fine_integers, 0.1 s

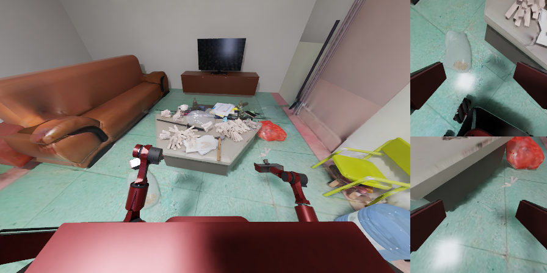R 627 -434 39, 74 -1 -67, 0 -100 1, 91. L 535 351 196, 42 23 -88, 48 -88 0, 92. Base. Camera 91 0 808, 75 1 -66, 0 -100 -1
62749,-43372,3924,28577,133,12744,9146,53488,35060,19627,-28418,-7315,-7256,9161,0,0,0

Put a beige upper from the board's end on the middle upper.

62743,-43384,3904,28579,132,12738,9146,53491,35053,19645,-28420,-7310,-7264,9156,1056,-7,-185
